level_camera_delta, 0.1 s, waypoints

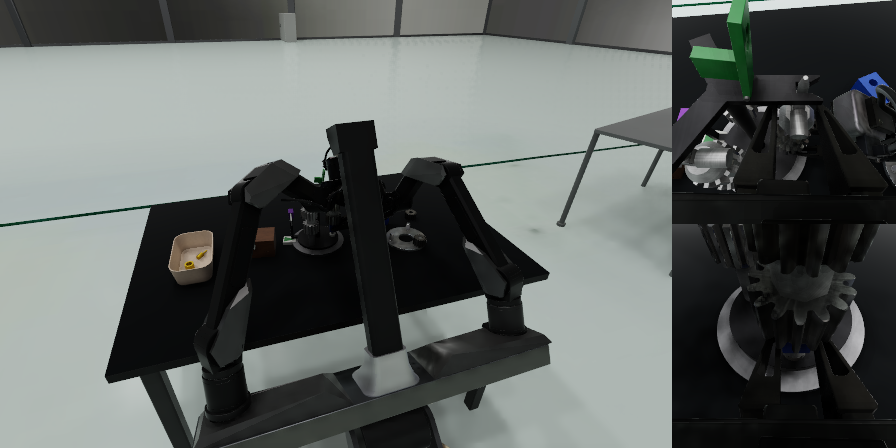R -7 624 984, -95 31 -10, -10 -1 99, 22. L -7 491 969, -15 42 90, 99 2 16, 30. Camera 680, 0 53 85, 100 0 0

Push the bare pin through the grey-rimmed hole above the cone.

R501503500498500499478 L502505497498501502501
